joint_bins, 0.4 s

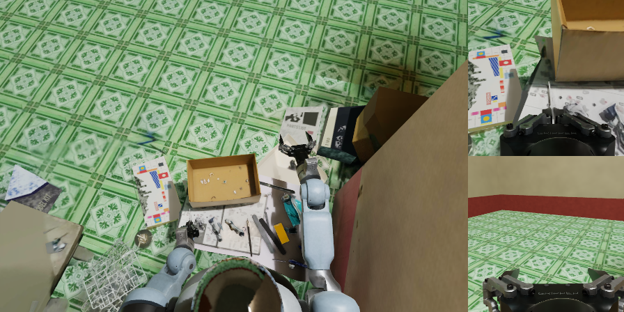R joints -52 82 30 97 6 -28 -8, 663 -212 257, 95 15 -28, 16 -99 1, 104. L joints 86 -64 -10 -112 -39 28 -37, 344 217 17, 64 5 -77, 8 -100 0, 5. Camera 63 -1 1357, 41 2 -91, 2 -100 -2

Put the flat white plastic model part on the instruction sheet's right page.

128 128 128 128 128 128 128 255 143 138 129 103 120 129 114 0
